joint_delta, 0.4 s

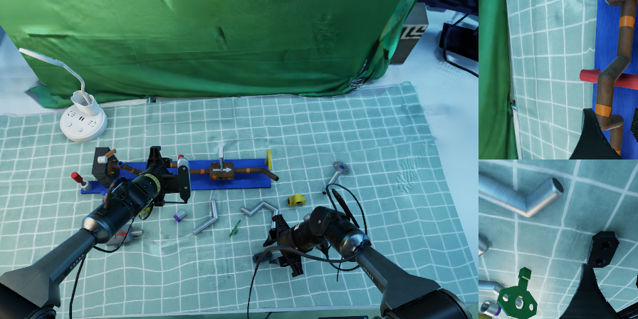R joints 21 88 -39 37 48 66, 195 -128 49, -9 44 -89, -96 -27 -3, 39. L joints -30 93 -61 25 22 47, 402 132 119, 63 -16 -76, -77 0 -64, 34. Camera 48 -27 902, 43 -3 -90, -3 -100 2

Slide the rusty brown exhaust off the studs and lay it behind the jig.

R500500500500500500501 L505537495538466461500
